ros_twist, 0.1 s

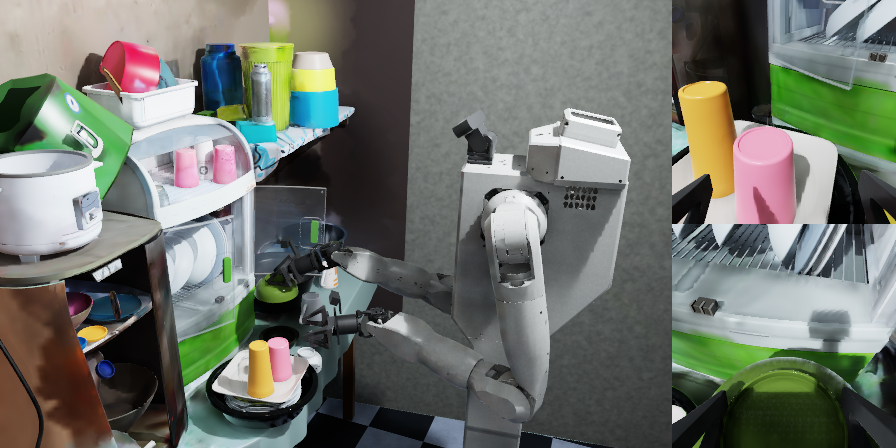R 705 -45 289, 90 8 -42, 9 -100 0, 70. L 540 126 219, 93 35 -7, 35 -94 2, 89. Base. Head -7 36. Camera 7 1618 1116, 27 -90 -34, -96 -29 0

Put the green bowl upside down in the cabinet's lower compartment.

right_twist: {linear: {x: 0.047, y: 0.050, z: -0.007}, angular: {x: -0.02, y: 0.08, z: 0.05}}
right_gripper: {position: 0.056}
left_twist: {linear: {x: -0.018, y: 0.025, z: -0.069}, angular: {x: 0.07, y: 0.01, z: 0.05}}
left_gripper: {position: 0.089}
cmd_vel: {linear: {x: 0.000, y: 0.000}, angular: {z: 0.00}}
head: {pan: 0.00, tilt: 0.00}
